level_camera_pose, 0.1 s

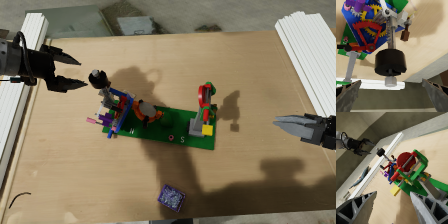R 252 416 190, -83 35 43, 55 62 56, 42. L -249 469 371, 65 70 29, -40 -1 92, 78. Camera 757, 0 89 46, 100 0 0
R563604298417535543555562556042 L438617343565570529460499592078

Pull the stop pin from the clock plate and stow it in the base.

R563604298417535543555562556041 L437618342565570529459500591079
